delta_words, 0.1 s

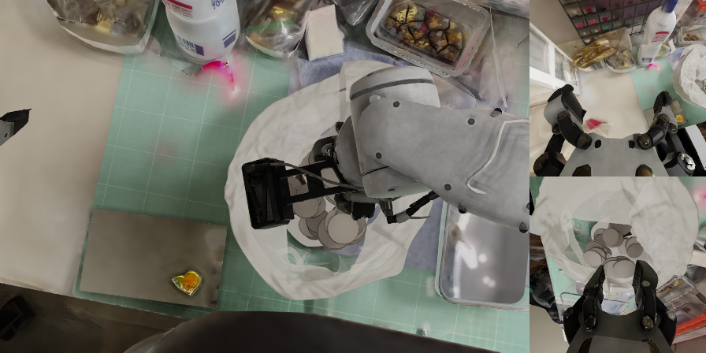R 86 943 164, -13 99 0, -18 -3 98, 51. L -290 797 234, 35 56 75, 90 0 -43, 120. Camera 1030, 0 98 18, 100 0 0

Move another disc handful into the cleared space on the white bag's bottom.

R right 23 away 4 ccw 8 tipright 1 close 6
